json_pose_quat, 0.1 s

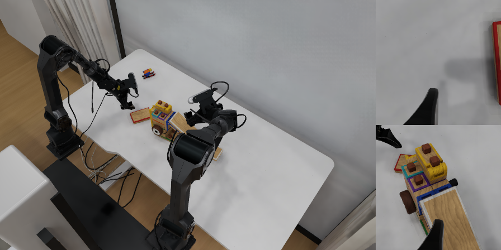R 359 -71 268, 22 78 -59, 96 -28 0, 77. L 325 293 93, 45 -5 -89, -48 -85 -20, 85. Camera -242 -561 1182, 46 40 -79, 66 -75 0
{"right": {"position": [0.359, -0.071, 0.268], "rotation": [0.276, -0.712, -0.535, -0.363], "gripper": 0.077}, "left": {"position": [0.325, 0.293, 0.093], "rotation": [0.040, -0.935, 0.267, -0.229], "gripper": 0.085}}

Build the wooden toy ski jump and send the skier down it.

{"right": {"position": [0.359, -0.071, 0.267], "rotation": [0.276, -0.712, -0.535, -0.362]}, "left": {"position": [0.302, 0.267, 0.072], "rotation": [-0.041, -0.940, 0.226, -0.254]}}
